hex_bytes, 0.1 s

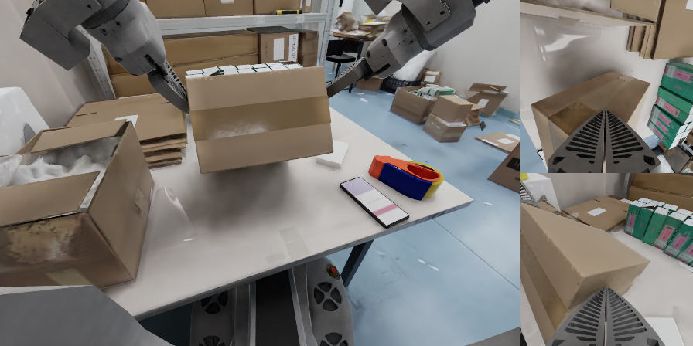R 127 160 455, -61 71 36, 48 -4 88, 0. L -139 151 394, 24 86 46, -31 -38 87, 0. Base. Camera 1162, -1 63 78, 100 2 0

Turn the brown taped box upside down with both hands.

7CF7D17F080A7E3805FFF80C7B37FF81F8097E4FFF800800800
